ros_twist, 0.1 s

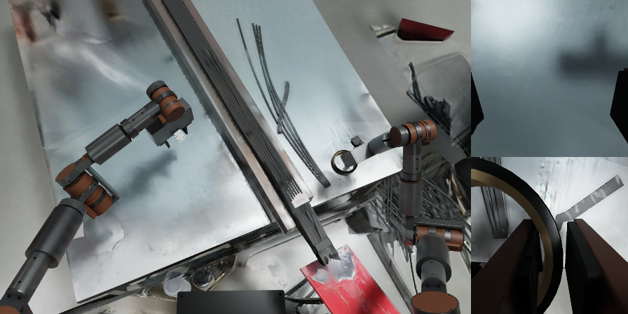R 531 -424 161, 20 9 -98, 43 -90 0, 12. L 597 168 198, 0 -1 -100, -64 77 -1, 66. Camera 72 -30 1315, 37 0 -93, -2 -100 -1

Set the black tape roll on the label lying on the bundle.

right_twist: {linear: {x: -0.007, y: 0.035, z: 0.031}, angular: {x: 0.01, y: -0.05, z: 0.04}}
right_gripper: {position: 0.009}
left_twist: {linear: {x: 0.000, y: 0.000, z: 0.000}, angular: {x: 0.00, y: 0.00, z: 0.00}}
left_gripper: {position: 0.065}
